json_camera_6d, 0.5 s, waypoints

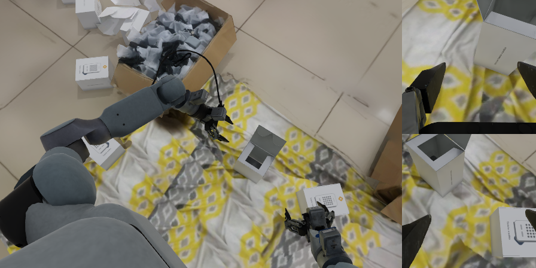R 320 227 907, -2 -38 92, 97 -23 -7, 101. L 110 -6 1088, 71 46 54, -23 87 -43, 78. Camera 1181, 0 -36 -93
{"right": {"position": [0.320, 0.227, 0.907], "rotation": [-0.236, -0.896, -0.375, 0.971, -0.227, -0.068], "gripper": 0.101}, "left": {"position": [0.110, -0.006, 1.088], "rotation": [0.665, -0.178, -0.725, -0.235, 0.872, -0.429], "gripper": 0.078}}

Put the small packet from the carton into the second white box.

{"right": {"position": [0.320, 0.237, 0.902], "rotation": [-0.217, -0.900, -0.379, 0.976, -0.207, -0.068], "gripper": 0.101}, "left": {"position": [0.089, -0.059, 1.053], "rotation": [0.736, -0.341, -0.585, 0.053, 0.890, -0.453], "gripper": 0.077}}
